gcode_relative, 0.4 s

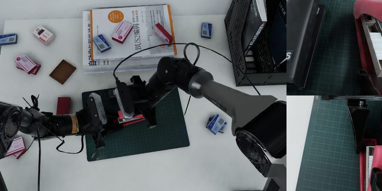R 264 11 82, -13 47 -88, 96 28 0, 7. L 257 54 14, 22 -81 -55, -96 -26 1, 26. Camera -3 -10 854, 38 -2 -93, -3 -100 0

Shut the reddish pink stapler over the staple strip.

T1 G91 G1 X-1.0 Y3.2 Z-12.7 A0.0 B0.0 C0.0 S6.9
T2 G91 G1 X0.0 Y0.0 Z0.0 A0.0 B0.0 C0.0 S16.4
